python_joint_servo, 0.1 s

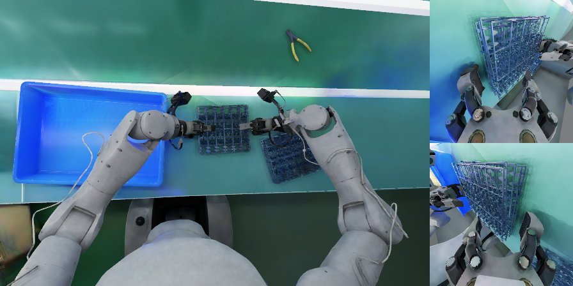R joints -47 -33 35 -76 20 -4 67, 380 -238 38, -3 71 -71, 4 -71 -71, 84. L joints 62 -84 -53 -81 21 26 -62, 372 -78 40, 3 -71 -71, 3 -70 71, 85. Camera 295 -2 838, 3 -14 -99, -1 -99 14
right.servo_j([-0.815, -0.580, 0.613, -1.333, 0.357, -0.078, 1.176])
right.gripper.move(0.084)
left.servo_j([1.078, -1.458, -0.921, -1.417, 0.369, 0.446, -1.087])
left.gripper.move(0.085)

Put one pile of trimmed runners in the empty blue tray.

right.servo_j([-0.815, -0.580, 0.613, -1.334, 0.357, -0.074, 1.175])
left.servo_j([1.078, -1.458, -0.922, -1.417, 0.369, 0.447, -1.087])
left.gripper.move(0.086)
